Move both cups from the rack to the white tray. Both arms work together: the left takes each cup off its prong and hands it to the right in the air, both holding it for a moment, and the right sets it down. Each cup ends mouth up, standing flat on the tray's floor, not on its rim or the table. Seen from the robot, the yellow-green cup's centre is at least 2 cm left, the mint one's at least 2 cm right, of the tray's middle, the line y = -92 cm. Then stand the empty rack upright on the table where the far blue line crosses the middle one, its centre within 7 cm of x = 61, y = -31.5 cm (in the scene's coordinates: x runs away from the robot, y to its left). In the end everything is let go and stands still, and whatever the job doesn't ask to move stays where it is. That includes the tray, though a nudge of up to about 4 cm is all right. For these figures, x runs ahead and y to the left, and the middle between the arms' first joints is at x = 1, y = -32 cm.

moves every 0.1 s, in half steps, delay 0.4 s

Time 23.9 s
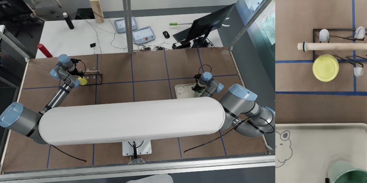C566 R642849403507600500600493506004 L352816426499600499600501505080

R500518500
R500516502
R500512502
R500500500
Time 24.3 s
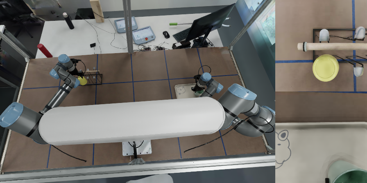C566 R642851403507600500600493506004 L352816426499600499600501505080

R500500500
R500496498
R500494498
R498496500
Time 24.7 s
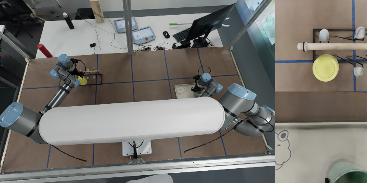C566 R642853403506600500600494506005 L352816426499600499600501505080

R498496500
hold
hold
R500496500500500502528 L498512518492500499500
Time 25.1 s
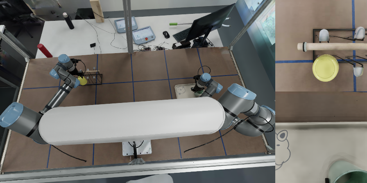C566 R642853403507600500600493506005 L352816426499600499600501505080

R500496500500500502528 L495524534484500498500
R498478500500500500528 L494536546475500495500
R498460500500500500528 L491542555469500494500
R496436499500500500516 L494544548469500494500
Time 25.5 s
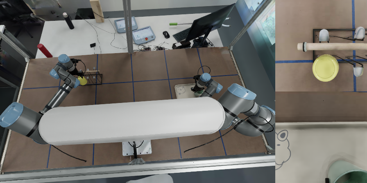C566 R642853403507600500600493506004 L352816426499600499600501505080

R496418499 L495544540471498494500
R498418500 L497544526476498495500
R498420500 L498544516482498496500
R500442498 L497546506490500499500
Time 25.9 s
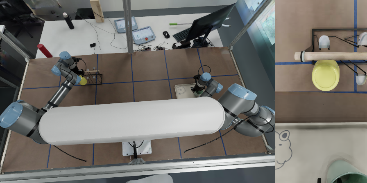C566 R642851403507600500600493506031 L351820431501600491600500504080

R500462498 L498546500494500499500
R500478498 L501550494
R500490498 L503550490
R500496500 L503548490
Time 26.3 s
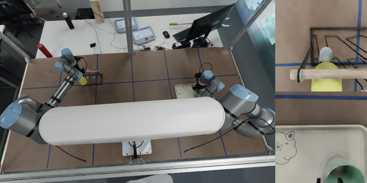C566 R641841403506600500600494506032 L351825435503598480600498505080

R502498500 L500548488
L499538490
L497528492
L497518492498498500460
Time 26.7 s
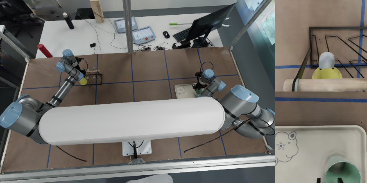C566 R641838403506600500600494506032 L351830435503598479600498504080

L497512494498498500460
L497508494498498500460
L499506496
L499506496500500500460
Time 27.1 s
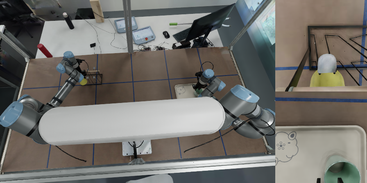C566 R641838403506600500600494506032 L351834434503598479600498504080

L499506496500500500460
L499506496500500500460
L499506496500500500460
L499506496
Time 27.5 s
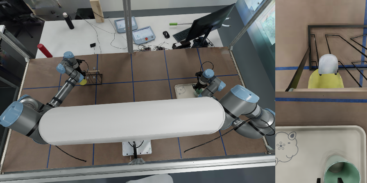C566 R641837403506600500600494506032 L351835434504598479600497505063

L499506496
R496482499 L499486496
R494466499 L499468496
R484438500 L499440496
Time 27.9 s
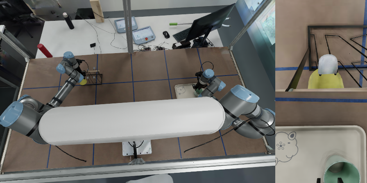C566 R641837403506600500600494506032 L351835434504598479600497504063

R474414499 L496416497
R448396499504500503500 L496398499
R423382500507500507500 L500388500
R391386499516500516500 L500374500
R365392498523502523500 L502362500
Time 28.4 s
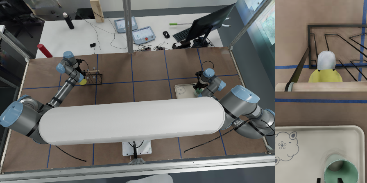C566 R641834402507600500600493506032 L351832434503598479600497504063

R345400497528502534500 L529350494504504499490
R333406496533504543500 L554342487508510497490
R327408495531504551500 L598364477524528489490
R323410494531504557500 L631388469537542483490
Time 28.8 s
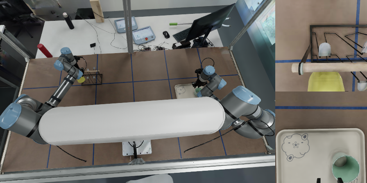C566 R633821402504600503600496505032 L351819434503598479600497504063

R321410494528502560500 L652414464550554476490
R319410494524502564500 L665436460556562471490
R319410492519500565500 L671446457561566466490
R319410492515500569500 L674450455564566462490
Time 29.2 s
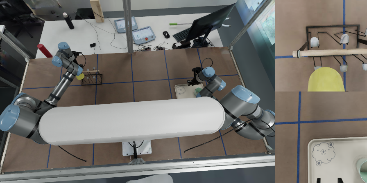C566 R614810403488598516599511504032 L357801433504598483600496499063

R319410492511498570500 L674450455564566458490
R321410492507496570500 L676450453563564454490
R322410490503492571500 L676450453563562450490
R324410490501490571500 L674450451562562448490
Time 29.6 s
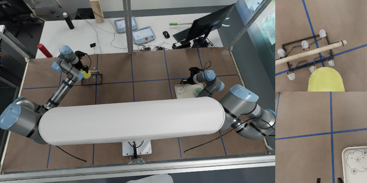C566 R592799402464590526593536506032 L376793429513599503596488473063

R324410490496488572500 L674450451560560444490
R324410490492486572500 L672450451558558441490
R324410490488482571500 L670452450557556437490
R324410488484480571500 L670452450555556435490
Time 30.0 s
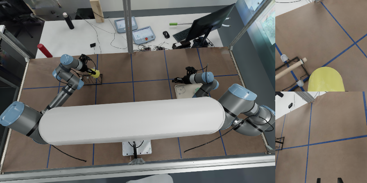C566 R571789402440574529579561509032 L398787425535591523581483444063

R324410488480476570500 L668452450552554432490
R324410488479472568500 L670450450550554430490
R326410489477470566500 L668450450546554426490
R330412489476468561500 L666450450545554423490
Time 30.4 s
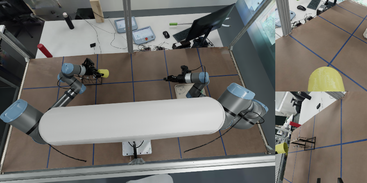C566 R550778401419554524557581511032 L419780419561572532560483422063

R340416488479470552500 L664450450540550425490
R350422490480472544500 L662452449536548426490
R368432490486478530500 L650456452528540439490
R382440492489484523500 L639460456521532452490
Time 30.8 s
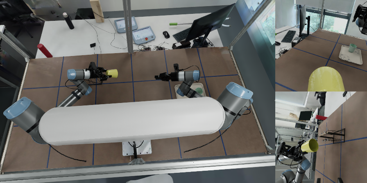C566 R529768400405530511531595508032 L440774414585544528536488408063

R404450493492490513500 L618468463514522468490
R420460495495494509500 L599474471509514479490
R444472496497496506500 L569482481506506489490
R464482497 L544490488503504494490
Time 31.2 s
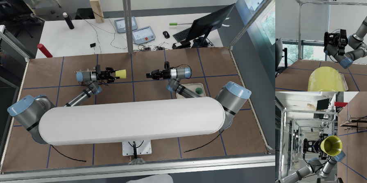C566 R511758399401512498512599503032 L459769409598513513514496401063

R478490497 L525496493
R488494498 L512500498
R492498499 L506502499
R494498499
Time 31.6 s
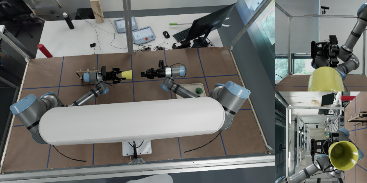C566 R501753398400507495507600500032 L471765405600502507507499400063

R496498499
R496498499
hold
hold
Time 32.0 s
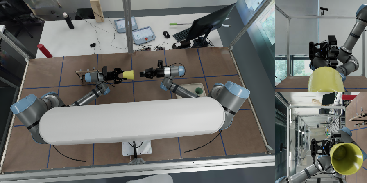C566 R499753398400507494507600500032 L473764404600501506506500400063

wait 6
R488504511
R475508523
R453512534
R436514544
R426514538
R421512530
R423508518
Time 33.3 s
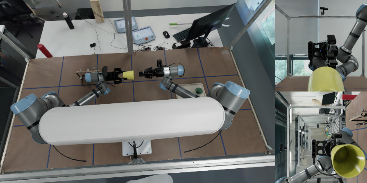C566 R497753399400507494507600500032 L474765404600501506506500400062

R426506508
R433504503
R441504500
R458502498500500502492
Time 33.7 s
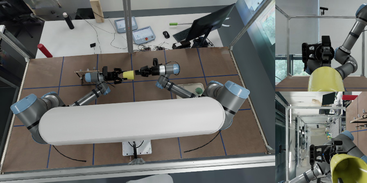C566 R489754404400506494506600500032 L474765404600501506506500400062

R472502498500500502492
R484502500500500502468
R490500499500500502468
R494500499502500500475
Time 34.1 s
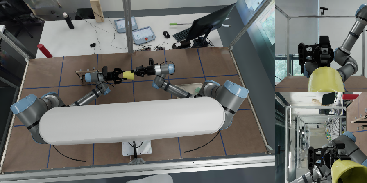C566 R481755405400506494506600500032 L474765404600501506506500400062

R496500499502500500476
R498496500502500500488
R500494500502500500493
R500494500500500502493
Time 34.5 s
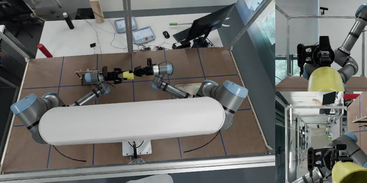C566 R478756404400506494506600500018 L474764404600501506506500400063

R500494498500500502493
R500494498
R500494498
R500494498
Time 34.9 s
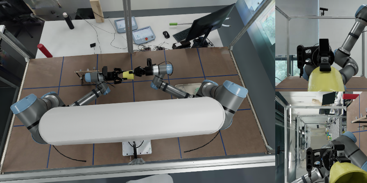C566 R478756405400506494506600500007 L474764404600501506506500400062

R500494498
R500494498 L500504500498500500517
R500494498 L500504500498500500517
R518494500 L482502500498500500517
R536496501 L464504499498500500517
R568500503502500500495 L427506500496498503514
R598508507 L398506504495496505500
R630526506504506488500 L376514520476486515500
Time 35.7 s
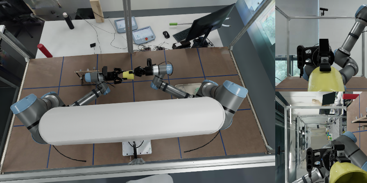C566 R478756405400506494506600500006 L474764404600501506506500400064

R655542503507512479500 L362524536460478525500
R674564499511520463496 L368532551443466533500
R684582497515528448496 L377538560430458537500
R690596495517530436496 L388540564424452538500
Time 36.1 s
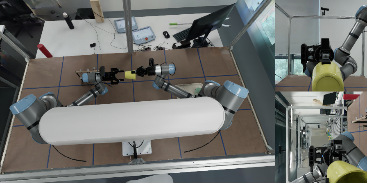C566 R485756405400505494505600500004 L466765404600502507507498400079

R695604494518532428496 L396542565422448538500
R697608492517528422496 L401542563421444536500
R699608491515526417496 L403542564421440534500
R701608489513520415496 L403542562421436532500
